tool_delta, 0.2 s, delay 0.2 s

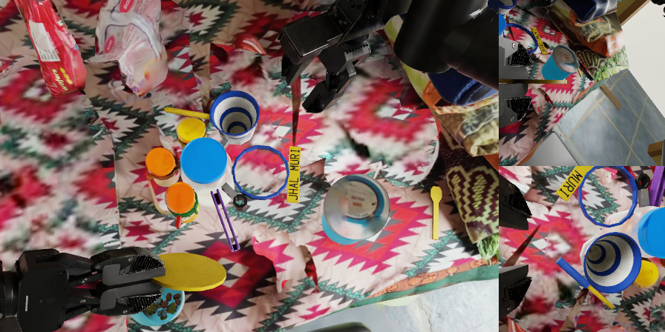R 87 692 399, -34 94 -7, -52 -13 84, 43. L -126 604 70, 85 50 16, -14 51 -85, 5. Camera 865, 0 94 35, 100 0 0

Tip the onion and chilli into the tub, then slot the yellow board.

R502517505495505514499 L500477516480493513495
